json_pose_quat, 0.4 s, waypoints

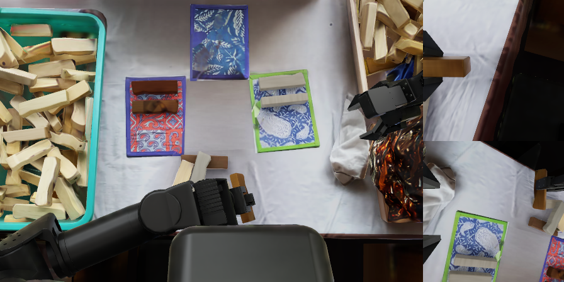R 374 -276 194, -15 41 -90, 94 34 -1, 55. L 212 -36 68, 8 -34 -94, -24 90 -35, 24. Camera 146 33 1171, 19 0 -98, 0 -100 0
{"right": {"position": [0.374, -0.276, 0.194], "rotation": [0.185, -0.561, -0.797, -0.127], "gripper": 0.055}, "left": {"position": [0.212, -0.036, 0.068], "rotation": [0.019, -0.125, 0.976, -0.179], "gripper": 0.024}}

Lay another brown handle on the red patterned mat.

{"right": {"position": [0.374, -0.277, 0.194], "rotation": [0.186, -0.560, -0.797, -0.127]}, "left": {"position": [0.280, 0.030, 0.099], "rotation": [0.038, -0.344, 0.933, -0.097], "gripper": 0.000}}
